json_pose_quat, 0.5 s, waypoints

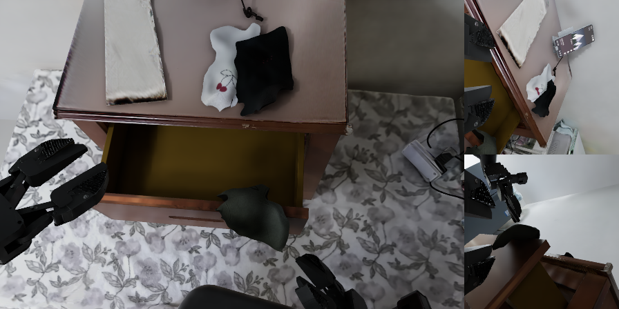R 194 -72 353, 52 65 56, 77 -7 -64, 35. L 323 231 568, 72 -57 -40, -63 -77 -3, 32. Camera 149 -6 1051, 35 8 -93, 2 -100 -7
{"right": {"position": [0.194, -0.072, 0.353], "rotation": [0.683, -0.471, -0.004, -0.558], "gripper": 0.035}, "left": {"position": [0.323, 0.231, 0.568], "rotation": [0.172, 0.785, -0.289, 0.520], "gripper": 0.032}}

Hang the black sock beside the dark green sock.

{"right": {"position": [0.167, -0.139, 0.343], "rotation": [0.682, -0.474, -0.005, -0.558], "gripper": 0.036}, "left": {"position": [0.376, 0.112, 0.577], "rotation": [0.216, 0.687, -0.485, 0.496], "gripper": 0.034}}
